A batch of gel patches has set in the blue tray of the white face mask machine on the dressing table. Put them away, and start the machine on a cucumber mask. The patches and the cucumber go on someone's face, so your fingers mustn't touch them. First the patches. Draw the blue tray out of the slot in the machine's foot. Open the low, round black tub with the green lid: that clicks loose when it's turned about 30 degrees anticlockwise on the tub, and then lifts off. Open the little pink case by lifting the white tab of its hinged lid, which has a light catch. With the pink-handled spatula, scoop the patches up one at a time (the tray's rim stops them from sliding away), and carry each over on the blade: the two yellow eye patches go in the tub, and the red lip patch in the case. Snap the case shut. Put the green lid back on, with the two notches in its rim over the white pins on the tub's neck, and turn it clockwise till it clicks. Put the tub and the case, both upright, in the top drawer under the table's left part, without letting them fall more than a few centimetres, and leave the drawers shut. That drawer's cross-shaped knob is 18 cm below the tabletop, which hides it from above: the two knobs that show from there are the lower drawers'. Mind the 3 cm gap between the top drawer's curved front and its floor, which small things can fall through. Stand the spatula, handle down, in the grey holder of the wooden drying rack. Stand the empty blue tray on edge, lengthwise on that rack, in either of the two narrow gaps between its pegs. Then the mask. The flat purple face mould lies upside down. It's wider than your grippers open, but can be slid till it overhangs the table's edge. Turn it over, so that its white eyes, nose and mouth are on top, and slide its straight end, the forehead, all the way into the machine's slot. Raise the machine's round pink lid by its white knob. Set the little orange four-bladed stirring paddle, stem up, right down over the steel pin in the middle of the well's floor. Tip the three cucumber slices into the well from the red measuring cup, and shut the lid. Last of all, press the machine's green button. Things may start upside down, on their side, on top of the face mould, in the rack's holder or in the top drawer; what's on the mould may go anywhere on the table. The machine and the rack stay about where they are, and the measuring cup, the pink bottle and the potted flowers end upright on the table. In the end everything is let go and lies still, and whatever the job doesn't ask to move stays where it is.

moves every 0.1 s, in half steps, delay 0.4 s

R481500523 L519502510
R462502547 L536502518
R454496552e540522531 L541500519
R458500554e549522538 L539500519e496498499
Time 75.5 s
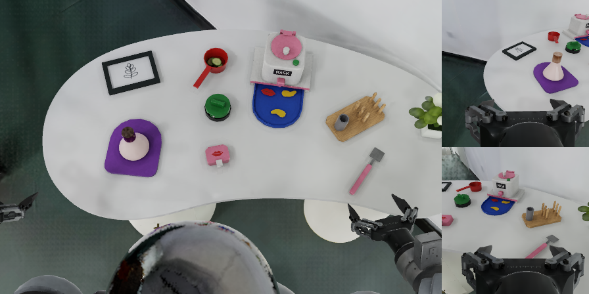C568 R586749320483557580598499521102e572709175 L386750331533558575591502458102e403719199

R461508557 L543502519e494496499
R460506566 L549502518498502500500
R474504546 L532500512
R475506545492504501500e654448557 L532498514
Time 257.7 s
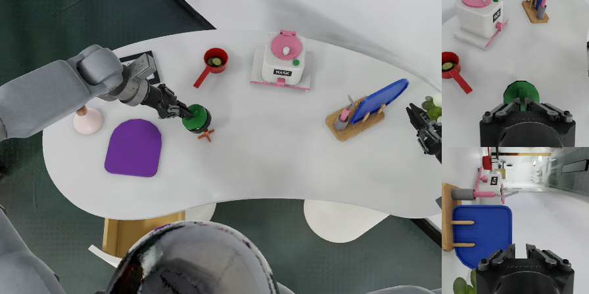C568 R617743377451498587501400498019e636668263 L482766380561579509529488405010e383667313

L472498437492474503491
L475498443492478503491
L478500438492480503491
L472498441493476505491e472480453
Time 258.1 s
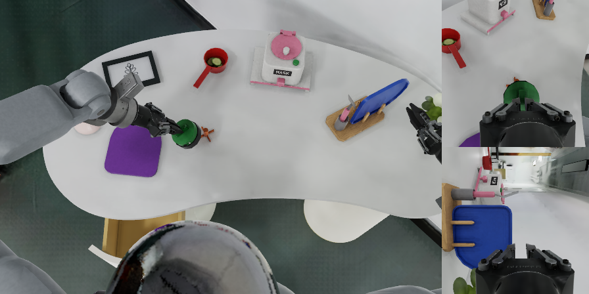C568 R617743377451498587501400498019e636668263 L476766369558580514544483412010e373668302

L475500443490480503491e477478461
L477498442491480505491
L468500441491474507491
L479500446493480505491
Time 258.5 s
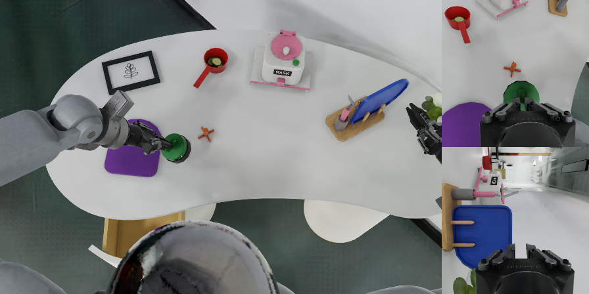C568 R617743377451498587501400498019e636668263 L469767359553583520560480423010e366667292

L479502442491482507491
L470504439489476509491
L477502446493480507491
L481502446491480507491
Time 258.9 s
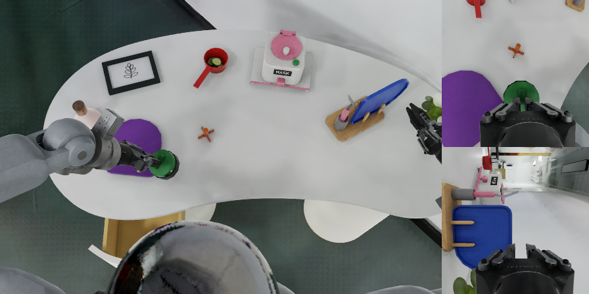C568 R617743377451498587501400498019e636668263 L462768348545586523574479436010e361664283

L472504439489476511491
L480504450491482509491
L483504448489482509491
L473504443488474514491
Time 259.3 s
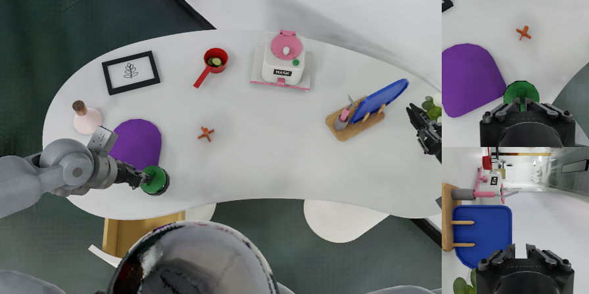C568 R617743377451498587501400498019e636668263 L457769338536590524584480449010e359664276

L484502452491484507491
L484504452491484509491
L471508447488476514491
L484504454489484509491
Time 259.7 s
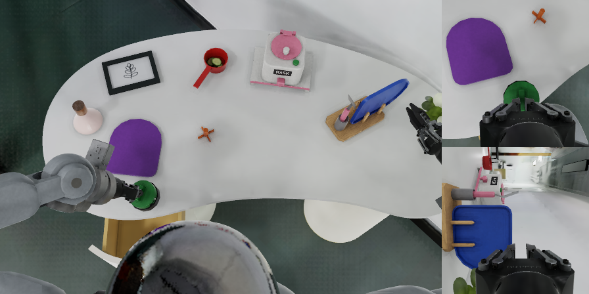C568 R617743377451498587501400498019e636668263 L451770328524595522593485465010e358663273

L489502461491486509491
L485504462489484511491
L489506459489486509491
L491504475493490507491
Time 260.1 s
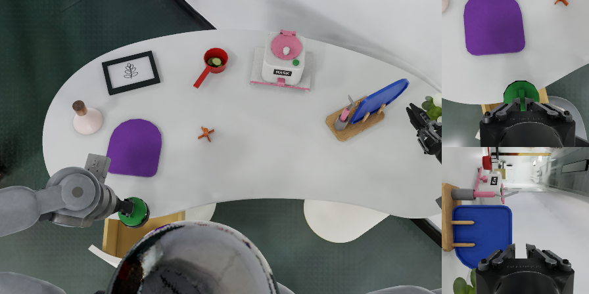C568 R617743377451498587501400498019e636668263 L446771318513598517598490480010e357663272

L493502477495492505491
L493502479495492505491
L493502479495494505491
L496502484495496505491
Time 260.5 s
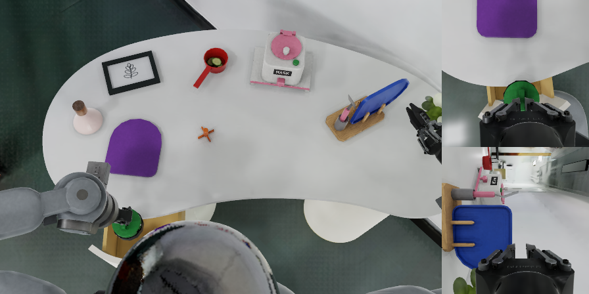C568 R617743377451498587501400498019e636668263 L443772311505599512600496491010e358664274

L496502484496494502491
L494502487496494502491
L492502485497496504491
L494502487497496504491
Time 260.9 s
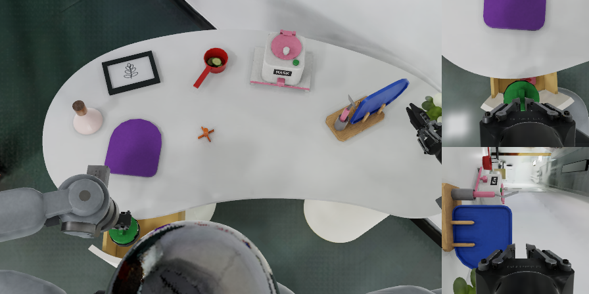C568 R617743377451498587501400498019e636668263 L441772308501600509600499496010e358664275

L498500488
L499500494
L499500496
L499500496
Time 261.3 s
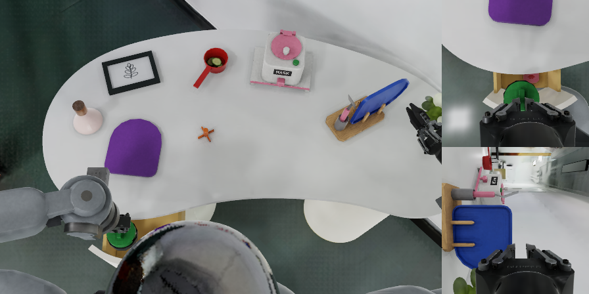C568 R617743377451498587501400498019e636668263 L440773306498600507600502500010e359664276

L499500496
L499500496
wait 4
L501518504506500501491
L501536508512500500491
L504552499510500501490
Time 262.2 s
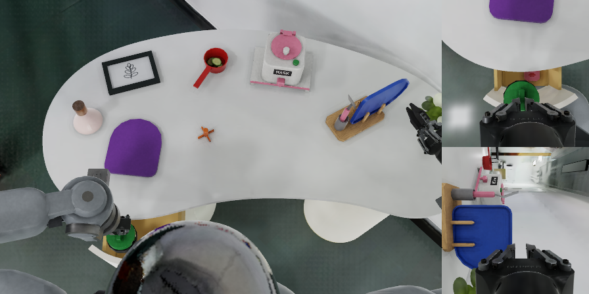C568 R617743377451498587501400498019e636668263 L440773305498600506600502500010e359665277

L500560498510500501491
L500566498510500501490
L498566496508500501490
L496568501506502499490e510536513
L491572505506500499490e509538509
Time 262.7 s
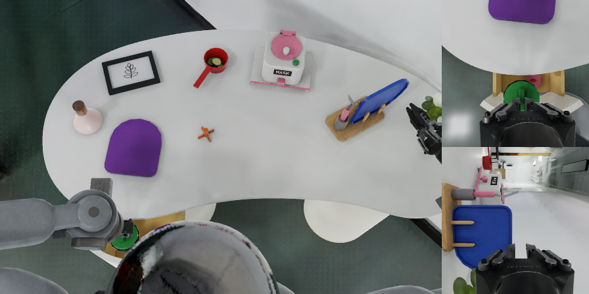C568 R617743377451498587501400498019e636668263 L441780306497599514600503501010e360667279

L487574512
L488574516
L486560516
L484560516
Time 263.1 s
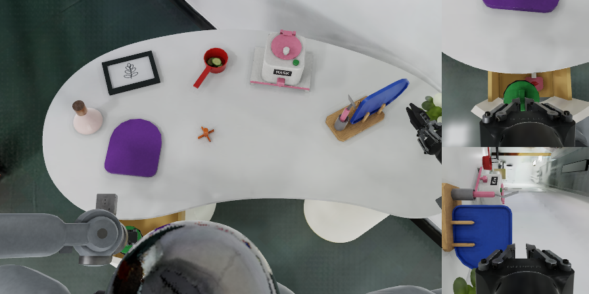C568 R617743377451498587501400498019e636668263 L440794306498598519600502500010e362673283

L486566516
L486560514e513534504
L484560516e512536500
L486566518
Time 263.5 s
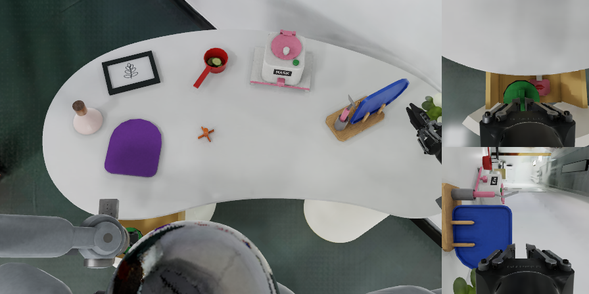C568 R617743377451498587501400498019e636668263 L439807308498598520600502501010e365679286

L486544516
L484536516
L488542518
L488542516
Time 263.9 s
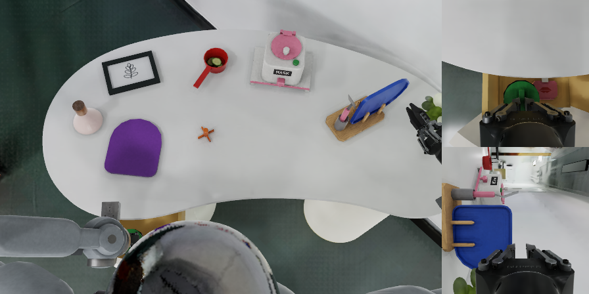C568 R617743377451498587501400498019e636668263 L437820309498598520600502501010e368685288

L490532513
L495524507
L497520504e505516495
L498512502e501512494
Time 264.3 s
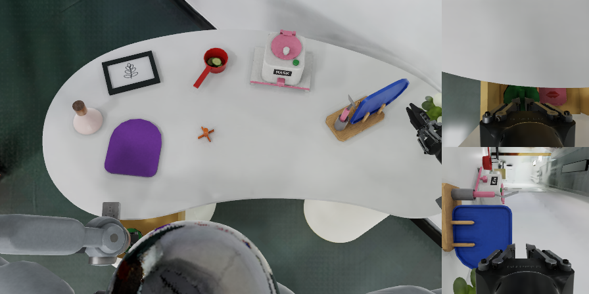C568 R617743377451498587501400498019e636668263 L435828312498598520600502501010e370689289

L501504504
L503500506500502500514
L501500506500502500514
L501500506500500500513
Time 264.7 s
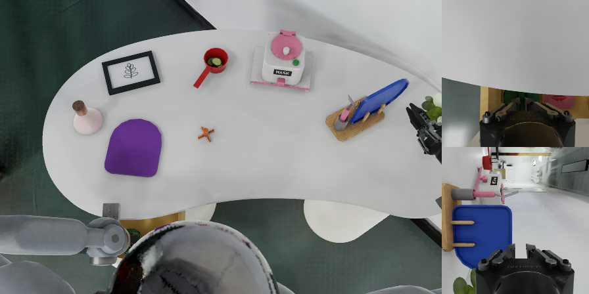C568 R617743377451498587501400498019e636668263 L434833312497598520600503501010e371691290

L501500508502500500505
L501500506
L501500506
L501500504
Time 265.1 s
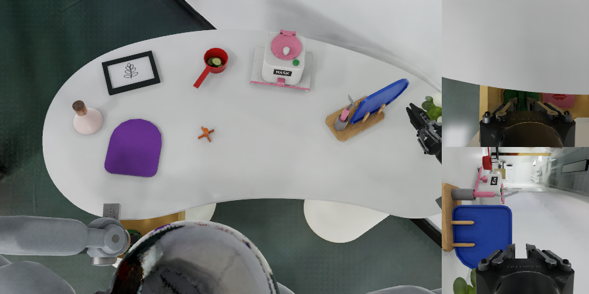C568 R617743377451498587501400498019e636668263 L434833312497598520600503501021e371692290

L502500504
L508468497
L511436491
L520410485
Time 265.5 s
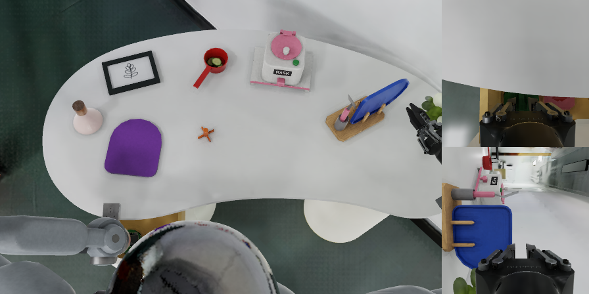C568 R617743377451498587501400498019e636668263 L434833313497598520600503501023e371691289

L526402481
L529398478e471468461
L526398481e473470459
L524398481
L524398481
